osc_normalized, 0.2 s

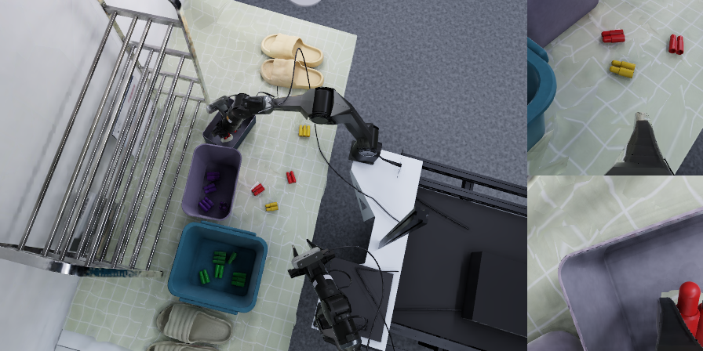R 502 -229 43, 29 11 -95, -57 -78 -27, 28. L 146 112 178, 50 -64 -58, -77 -64 5, 43. Camera 239 219 1309, 6 -25 -97, -97 -26 0

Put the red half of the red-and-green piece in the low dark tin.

[0.000, 0.004, -0.002, 0.000, 0.000, 0.000, 1.00, 0.000, 0.000, 0.000, 0.000, 0.000, 0.000, 0.15]
